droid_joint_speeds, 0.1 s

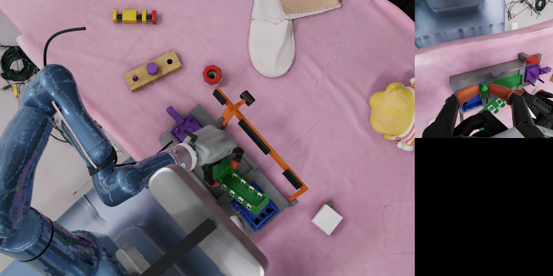R joints 50 -79 -11 -100 -107 62 -26, 229 -29 138, 23 27 -94, 13 94 31, 13, tips 28 107 108, 23 118 136, 4 69 73, -14 77 68, -33 79 67. L joints -47 -101 -32 -117 1 78 56, 326 50 105, -21 -55 -81, 96 5 -28, 40, tips -17 91 122, -3 126 150, 7 71 81, 25 77 72, 45 80 77. Camera 223 -9 1374, 10 11 -99, 74 -67 0

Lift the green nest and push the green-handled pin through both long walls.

[0.03, -0.12, 0.01, 0.14, -0.05, 0.08, 0.07, 1.00, 0.000, 0.000, 0.000, 0.000, 0.000, 0.000, 0.000, 0.000, 0.000, 0.000, 0.000, 0.000, 0.000, 0.000, 0.000, 0.02, -0.01, -0.04, -0.05, -0.07, 0.01, -0.03, 1.00, 0.000, 0.000, 0.000, 0.000, 0.000, 0.000, 0.000, 0.000, 0.000, 0.000, 0.000, 0.000, 0.000, 0.000, 0.000]
